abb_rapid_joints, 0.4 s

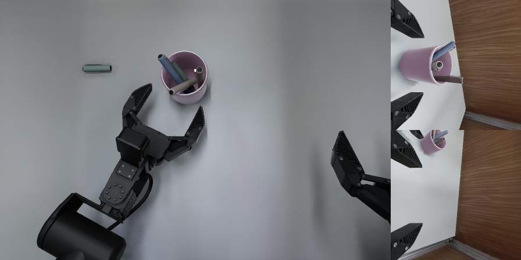R joints 25 -22 -18 -159 -57 71 -29, 378 -229 231, 82 11 -56, 14 -99 1, 108. L joints 9 20 -25 -101 12 7 2, 470 72 59, 86 -40 -30, -42 -91 0, 108. Camera 301 14 702, 14 4 -99, 0 -100 -4
T_ROB_R: MoveAbsJ [25.2,-22.3,-18.2,-159.4,-57.4,70.6,-28.9], vmax, fine, tool0;
T_ROB_R: g_MoveTo 108.0;
T_ROB_L: MoveAbsJ [9.1,20.5,-25.3,-100.7,12.5,7.4,1.9], vmax, fine, tool0;
T_ROB_L: g_MoveTo 108.0;

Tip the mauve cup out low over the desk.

T_ROB_L: MoveAbsJ [0.2,16.8,-28.6,-90.1,13.0,5.9,2.1], vmax, fine, tool0;
